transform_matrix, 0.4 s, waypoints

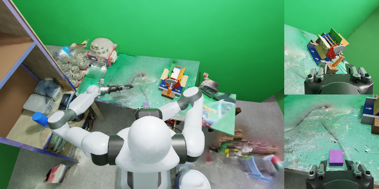R 417 -18 26, 71 -6 -71, -9 -100 -1, 50. L 532 90 171, 22 -97 -14, -67 -25 70, 49. Camera -128 30 1247, 48 -2 -88, -2 -100 1
right matrix: 0.702 -0.087 0.707 0.417 -0.066 -0.996 -0.058 -0.018 0.709 -0.006 -0.705 0.026; gripper: 0.050
left matrix: 0.712 -0.667 0.218 0.532 0.058 -0.253 -0.966 0.090 0.699 0.700 -0.142 0.171; gripper: 0.049

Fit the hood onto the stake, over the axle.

right matrix: 0.703 -0.087 0.706 0.429 -0.068 -0.996 -0.056 -0.019 0.708 -0.009 -0.706 0.013
left matrix: 0.712 -0.668 0.218 0.532 0.059 -0.253 -0.966 0.090 0.700 0.700 -0.141 0.171; gripper: 0.050
